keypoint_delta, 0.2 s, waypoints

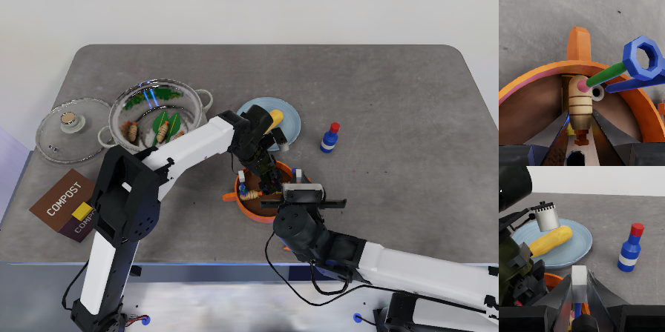R 105 582 285, 1 33 94, 100 -1 -1, 12. L 74 688 313, 57 79 -23, 19 -39 -90, 18. Camera 739, 0 88 47, 100 0 0

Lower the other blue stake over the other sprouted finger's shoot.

R501514499514499500491500500 L500500500496507517503492483
